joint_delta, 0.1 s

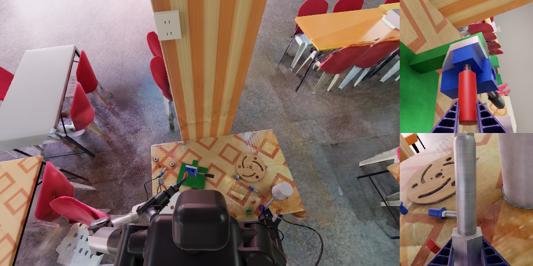R joints 42 -45 21 -93 -54 -38 -82, 172 -423 84, 92 -13 -38, -25 -92 -31, 27. L joints -9 55 -61 -99 60 -29 45, 334 92 150, 75 -64 -19, -8 -37 92, 20. Camera 37 -32 1314, 48 2 -88, 0 -100 -2

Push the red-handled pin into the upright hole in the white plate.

R500500500500500500500473 L495497501504499499497480
